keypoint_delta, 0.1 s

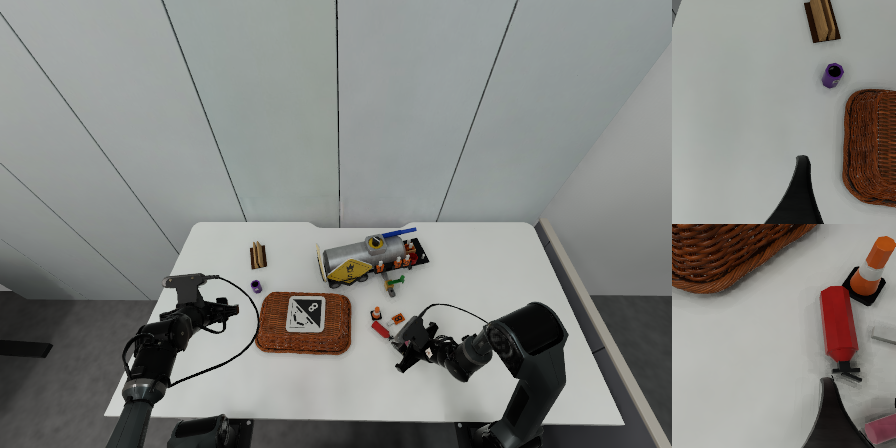R 168 903 304, -49 73 47, 70 1 71, 37. L -316 699 320, -6 79 61, 99 0 11, 60. Camera 955, -1 77 63, 100 2 0

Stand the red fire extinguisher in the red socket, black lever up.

R498500502495498498500497506 L500500500505500500496500500
